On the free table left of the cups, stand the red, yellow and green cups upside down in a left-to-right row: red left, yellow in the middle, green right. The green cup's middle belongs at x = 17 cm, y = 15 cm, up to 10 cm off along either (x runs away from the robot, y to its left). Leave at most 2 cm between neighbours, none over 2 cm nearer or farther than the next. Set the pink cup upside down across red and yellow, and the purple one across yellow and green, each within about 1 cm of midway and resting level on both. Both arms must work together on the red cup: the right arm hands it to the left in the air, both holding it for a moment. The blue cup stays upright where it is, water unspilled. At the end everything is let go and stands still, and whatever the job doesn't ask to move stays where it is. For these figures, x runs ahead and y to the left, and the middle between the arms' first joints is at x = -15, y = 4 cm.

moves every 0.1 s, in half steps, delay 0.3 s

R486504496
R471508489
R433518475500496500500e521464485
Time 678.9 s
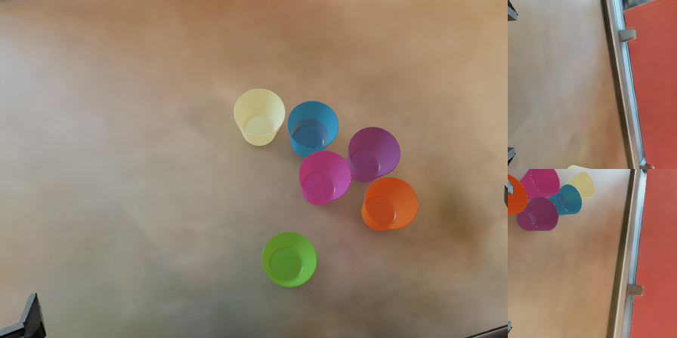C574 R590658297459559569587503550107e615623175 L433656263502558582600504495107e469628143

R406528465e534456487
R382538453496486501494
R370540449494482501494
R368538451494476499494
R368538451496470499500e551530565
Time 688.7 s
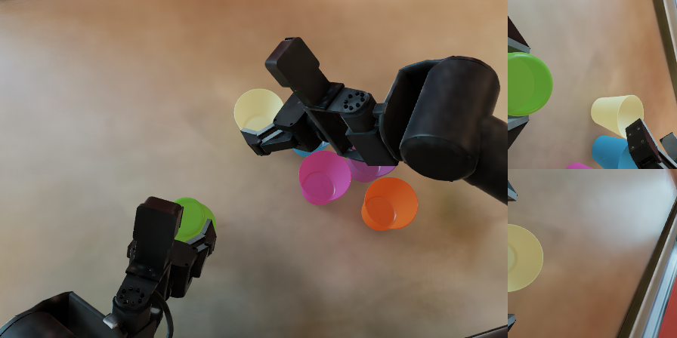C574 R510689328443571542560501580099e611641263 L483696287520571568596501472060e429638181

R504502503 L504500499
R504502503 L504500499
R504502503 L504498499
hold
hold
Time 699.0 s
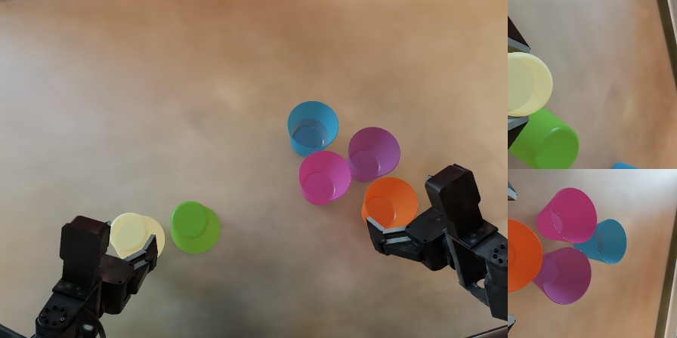C574 R557693294462571559584499555100e643624214 L462698282521571568596500471060e420625173

R496514499500500502492 L502506500
R498506500500500500472 L500502500500500500524
R498502500500498500476 L500500500500500500524
R498500500500498500484 L500500500500500500518
R500502500500500500492 L500500500500500500505
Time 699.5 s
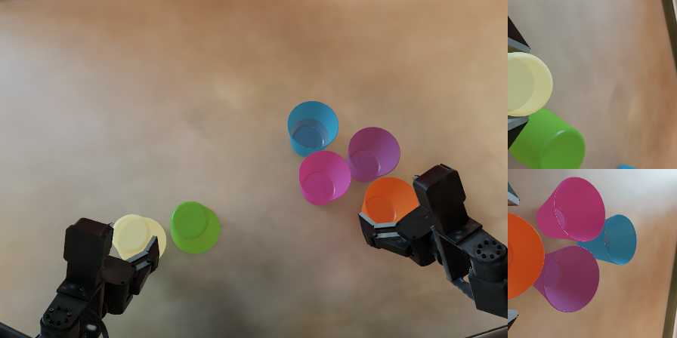C574 R556700295461571559584500555090e640628215 L462701282521571568596500471062e421627173

R500486500500500500492 L500486500
R500470500500500500491 L502474500
R497428504 L505440507500500498500
R497398504 L511414510501498496500
R488378512498502512490e506490491 L519400521501494478500
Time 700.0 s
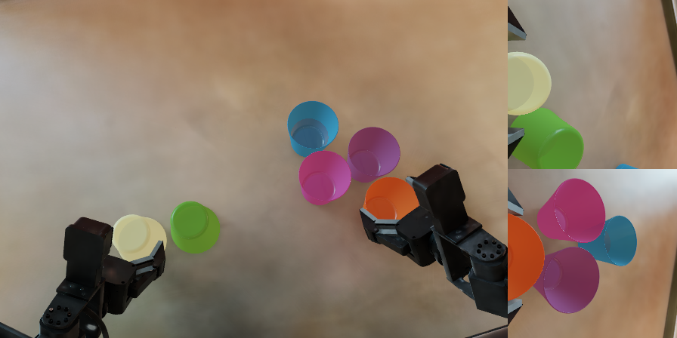C574 R556698295461571559584500555079e640628215 L463700282521571568596500471082e421626173

R483376516492504523490e496502487 L526402526501490458500
R480400521486508540490 L520418527502486450500e533528483
R482428524482512552490 L518434525500484447500e541536484
R485452520479514555490 L519446523498484447500
R483464518477514555490 L516450525500484449500
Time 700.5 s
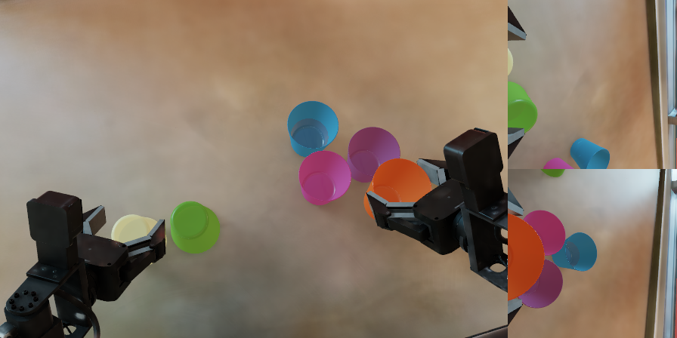C574 R552673296453569554583515553079e642625214 L468678286533565568594477476082e420625173

R477472517475514555490 L519456523500484447500
R473474518477514555490 L521460523498484447500
R467474519477512557490 L521464523498484447500
R463476518475512557490 L523464524498486447500
R454478521475512557490 L527468520499486445500
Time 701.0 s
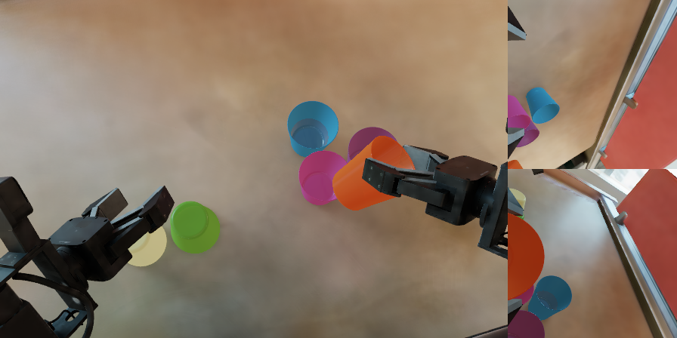C574 R545661299427549548567565536079e636629208 L475665291551545573574434489082e430633170

R444478520475512557490 L527468520499484445500e563538500
R426478523477510557490 L533472521499486445500e571538501
R409476528477510557490 L535472522498486447500
R405478528484508540490e416550519 L537478520499488453500
R409480522490504525490 L540482518498490461500
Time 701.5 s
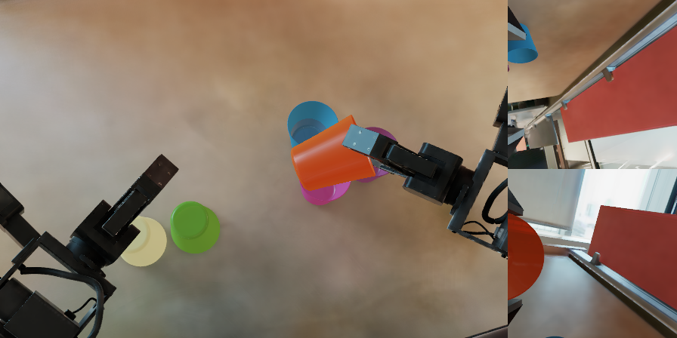C574 R535655304415521549531594514079e626638206 L481656296557521579538408497082e441641170

R437484514496500512490 L534488513498494475500
R460492510 L529494509500498488500
R485496508e507502517 L513498506
R494496501e515498510 L506500503e492498501
Le488496498
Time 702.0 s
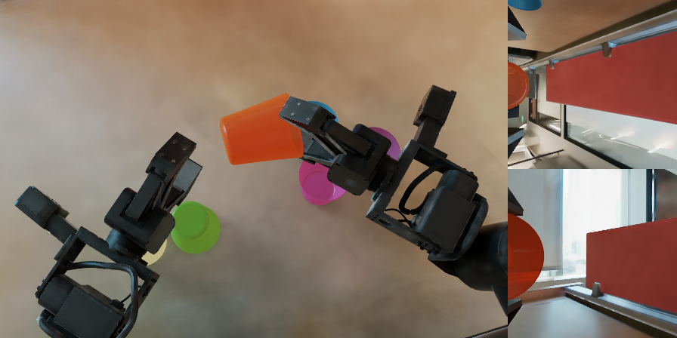C574 R513651309415501552501600500079e607649210 L491651301553501585501400500082e456648171

R498496500
hold
hold
hold
hold
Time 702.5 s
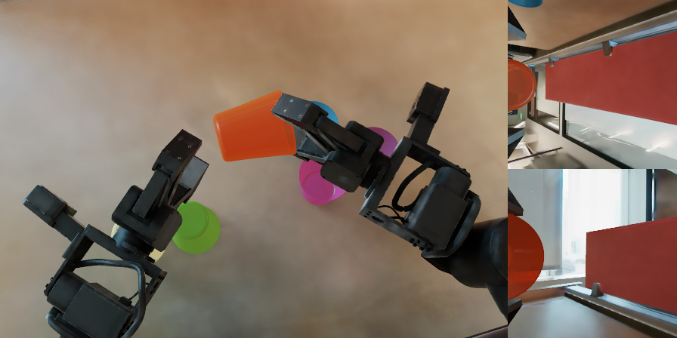C574 R512651310415501552501600500079e608649212 L492651302553500585500400500082e457648172

hold
L508500503
L517500505
L533500509
L545500511
L543498511e503504509
L535498510e493502509
L526500504500500502491
L516500501500500500491
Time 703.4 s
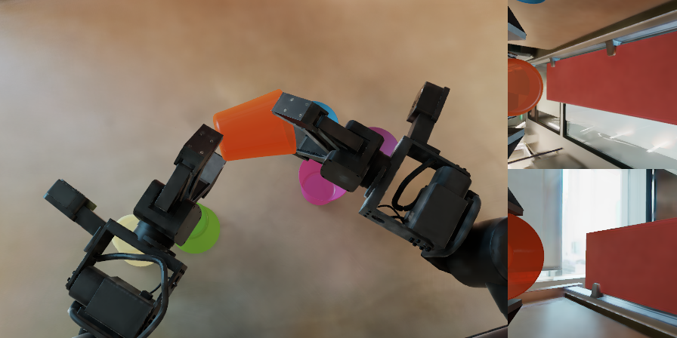C574 R512651310415501552501600500079e608649212 L498651304553500585500400500082e460649173

L508500501500500500471e488498502
L504502501500500500475e479496503
L502500498500502500484
L502502498500500500492
L502502498500500500492
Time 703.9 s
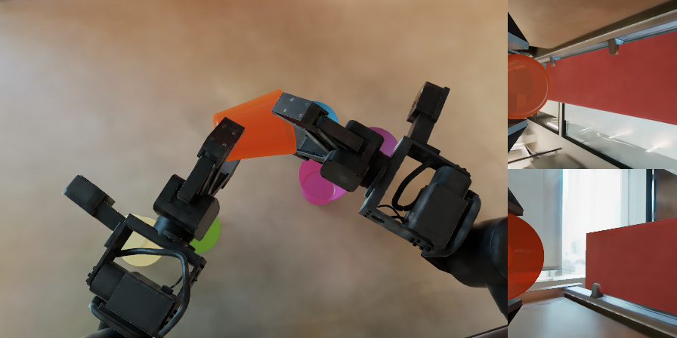C574 R512651310415501552501600500079e608649212 L503650305552500585500400500064e458650174

L502502498500500500492
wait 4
R500500498500500502522
R502500498500500502522
R515502504500502500516 L486500498
R531504509e539488510 L468500495
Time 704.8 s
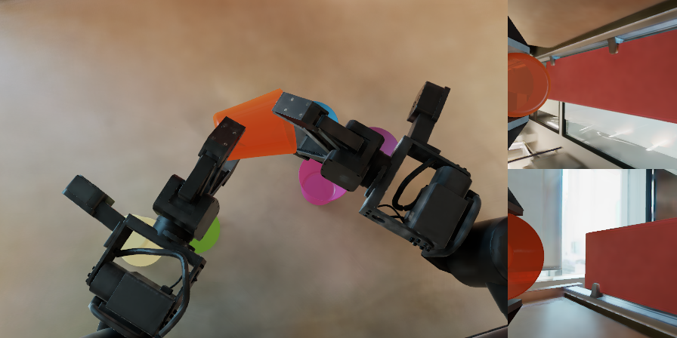C574 R512650310415500552501600500081e609649212 L503650305552499585500400499060e456649174

R565516512507496493500e572474521 L432500483500500502490
R589530512512490486500 L403500473499500506490
R591542514523484471500 L386502466500504528490
R577546510534476463500 L383504461501510547490
R563540510538474462500 L394504465503514555490
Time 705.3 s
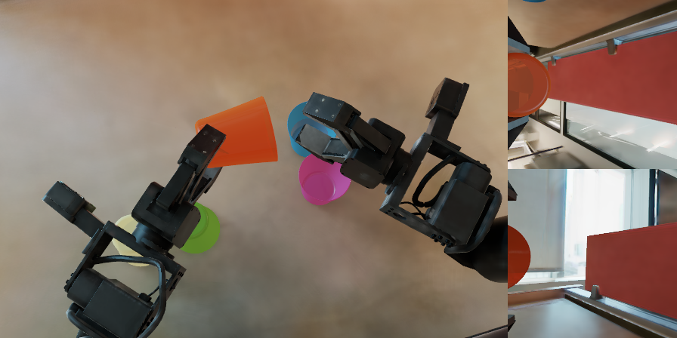C574 R520651311413500550502600504100e617646215 L494651302553500585500400500060e450646172

R553538508538474462500 L410506468503516559490
R544536505538472462500 L426508470503516561490
R540536506538472462500 L431508473505514561490
R536534504538472462500 L439510474503516561490
R535536499536472461500 L443512475503516561490
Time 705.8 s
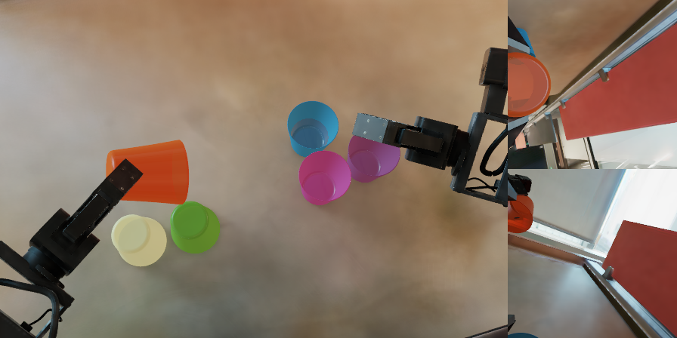C574 R537662312406516531528588538100e634635227 L469653293557524579542410497060e428629167

R531534499536472463500e522470528 L445516477503516561490
R527534498538472463500e518472525 L449520476503516559490
R525536498538472463500 L453526476503516559490
R525538498538472462500 L455532475503516559490
R521540495536472463500 L458550473501516557490
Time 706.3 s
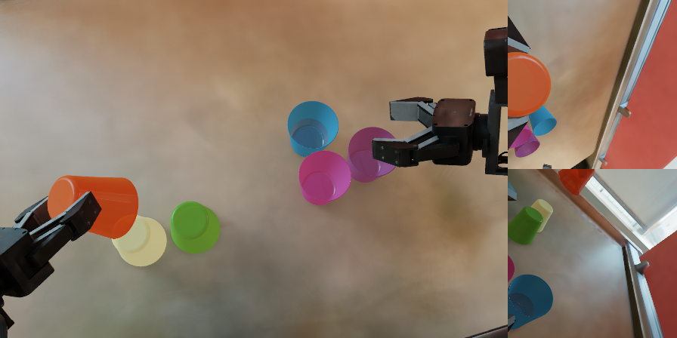C574 R545671312410539518539559570100e642627236 L455658286548550572581442487060e419617165

R519542493536470463500 L458570471501516557490
R517544495531474468500 L476598474501512535490
R513544496526478474500 L494618477498506514490
R509538495515486484500 L501614482
R505530497507494493500 L511594494e509538518
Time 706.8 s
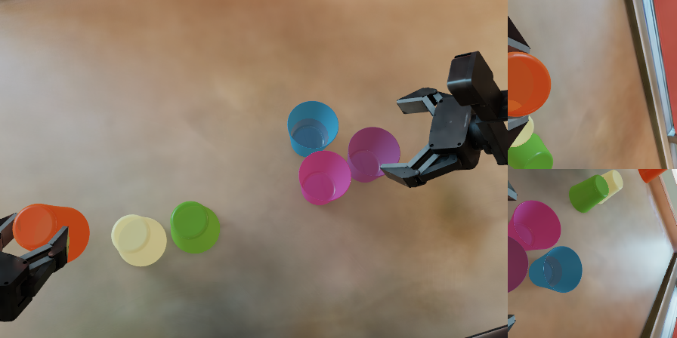C574 R552683312425565515530513595100e646619243 L440672280522569569596497473060e417610163

R504518501 L510560504e512536512
R500506500 L509534506
L503510507
L501502504
L499496506
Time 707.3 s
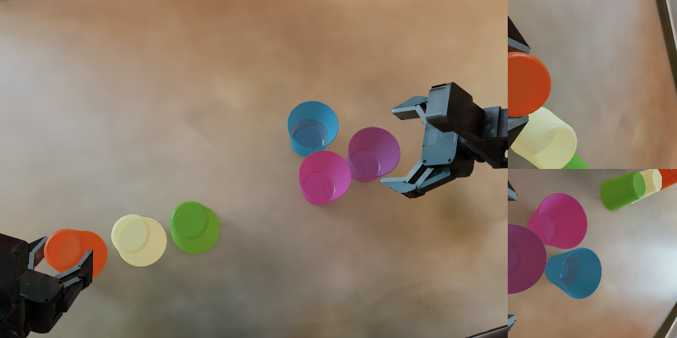C574 R553690311431571516522500598100e646619244 L441696277520571567596500471060e418615165

L499496504
L499498504
L499498504
L497498504
L500498502
hold
